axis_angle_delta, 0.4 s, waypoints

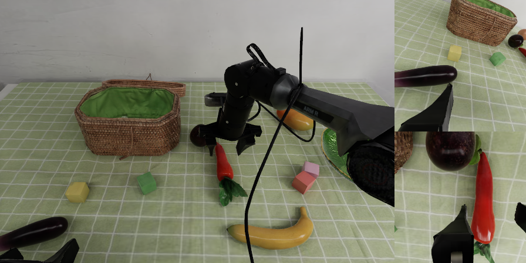R 432 -45 62, 12 7 -99, 7 -100 -6, 65. L 168 272 112, 90 -13 -43, 0 -96 28, 99. Camera 14 40 506, 74 -2 -68, -2 -100 1

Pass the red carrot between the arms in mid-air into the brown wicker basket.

right position: 1.3 0.6 -4.5; rotation: -0.43 -0.90 0.01 0.3; gripper: 6.4
